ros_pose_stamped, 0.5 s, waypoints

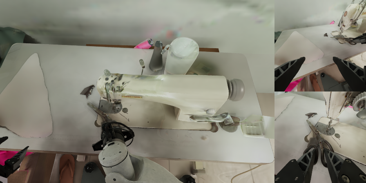R 346 109 29, 65 22 -73, 39 -92 6, 24. L 257 414 119, 76 -29 -58, -36 -93 0, 82. Camera 101 0 777, 50 2 -87, 4 -100 0
right_pose: {position: {x: 0.3462, y: 0.1086, z: 0.0290}, orientation: {x: -0.908, y: -0.195, z: -0.367, w: 0.045}}
right_gripper: {position: 0.0240}
left_pose: {position: {x: 0.2568, y: 0.4137, z: 0.1193}, orientation: {x: 0.874, y: -0.163, z: 0.450, w: 0.083}}
left_gripper: {position: 0.0824}

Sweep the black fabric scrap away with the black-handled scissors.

right_pose: {position: {x: 0.3417, y: 0.1037, z: 0.0284}, orientation: {x: -0.901, y: -0.213, z: -0.374, w: 0.055}}
right_gripper: {position: 0.0000}
